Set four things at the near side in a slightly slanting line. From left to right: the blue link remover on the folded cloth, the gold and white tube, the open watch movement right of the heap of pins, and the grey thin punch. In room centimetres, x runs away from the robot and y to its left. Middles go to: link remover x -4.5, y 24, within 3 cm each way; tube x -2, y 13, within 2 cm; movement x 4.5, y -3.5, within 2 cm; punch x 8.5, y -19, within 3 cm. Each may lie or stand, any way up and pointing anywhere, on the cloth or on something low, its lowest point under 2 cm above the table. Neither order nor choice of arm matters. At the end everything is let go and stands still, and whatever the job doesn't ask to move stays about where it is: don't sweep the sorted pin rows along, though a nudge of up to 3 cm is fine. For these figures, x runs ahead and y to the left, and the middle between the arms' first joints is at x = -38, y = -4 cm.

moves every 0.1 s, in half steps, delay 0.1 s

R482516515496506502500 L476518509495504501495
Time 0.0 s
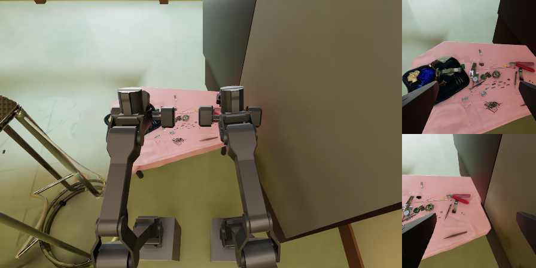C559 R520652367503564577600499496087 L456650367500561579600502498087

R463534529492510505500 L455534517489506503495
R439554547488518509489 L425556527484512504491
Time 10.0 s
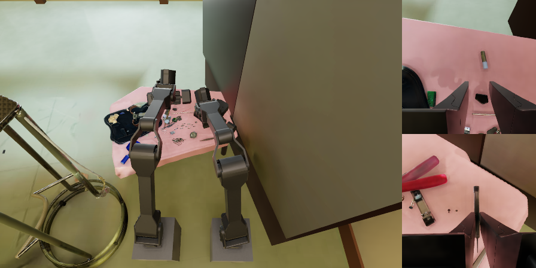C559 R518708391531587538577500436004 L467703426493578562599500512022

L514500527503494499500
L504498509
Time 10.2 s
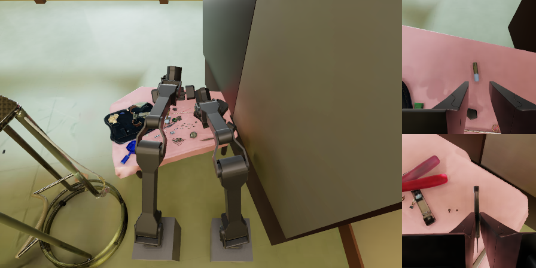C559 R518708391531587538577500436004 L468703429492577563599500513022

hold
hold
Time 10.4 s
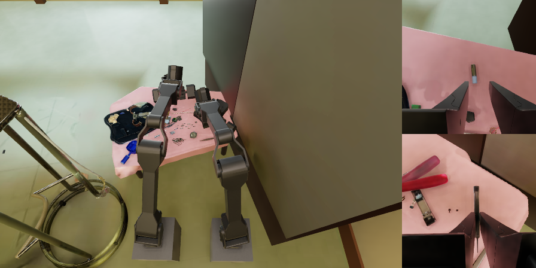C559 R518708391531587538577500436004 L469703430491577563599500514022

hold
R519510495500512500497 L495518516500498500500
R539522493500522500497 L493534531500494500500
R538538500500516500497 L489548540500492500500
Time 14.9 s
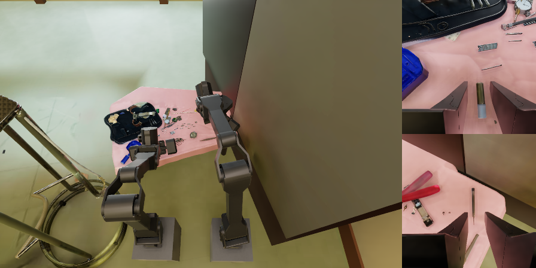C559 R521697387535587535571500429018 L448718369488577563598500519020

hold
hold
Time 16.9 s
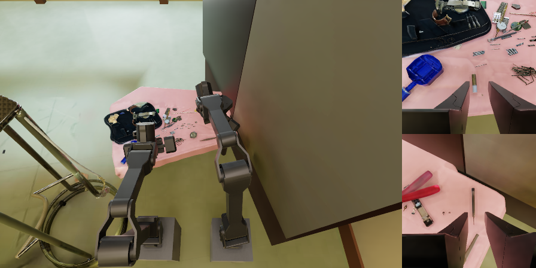C559 R521697387535587535571500429018 L450699361489577563598499518020

hold
hold
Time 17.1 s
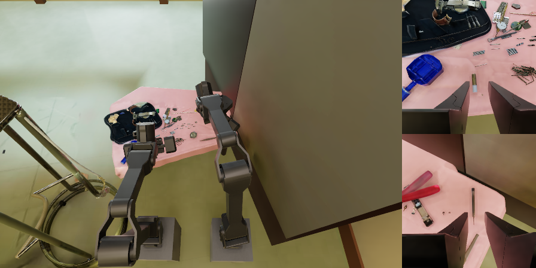C559 R521697387535587535571500429018 L450699361489577563598500518020

hold
hold
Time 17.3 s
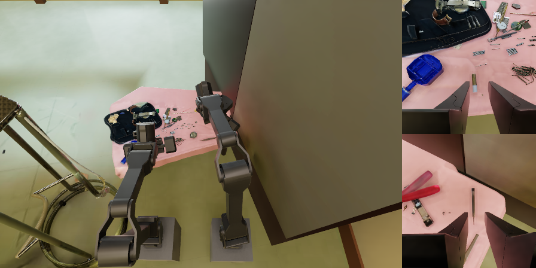C559 R521697387535587535571500429018 L450699361489577563598500518020

hold
hold
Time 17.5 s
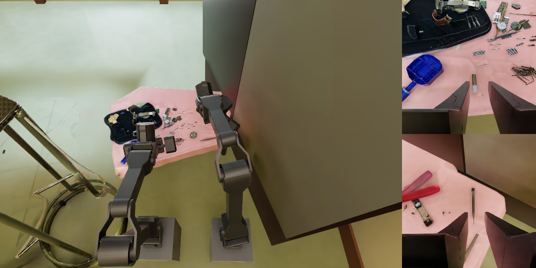C559 R521697387535587535571500429018 L450699361489577563598500518020

hold
hold
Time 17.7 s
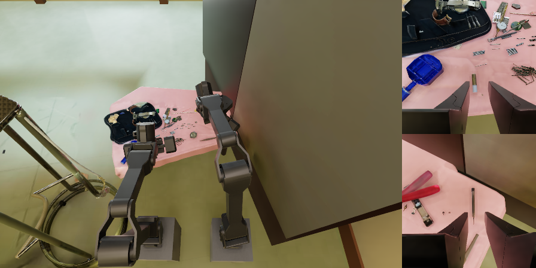C559 R521697387535587535571500429018 L450699361489577563598500518020

hold
hold
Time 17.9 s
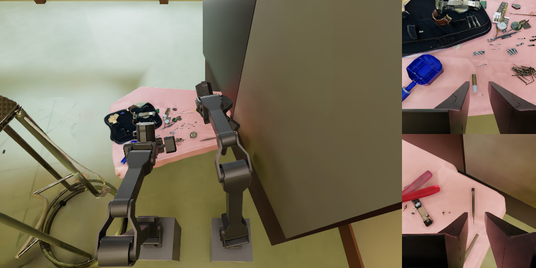C559 R521697387535587535571500429018 L450699361489577563598500518020

done
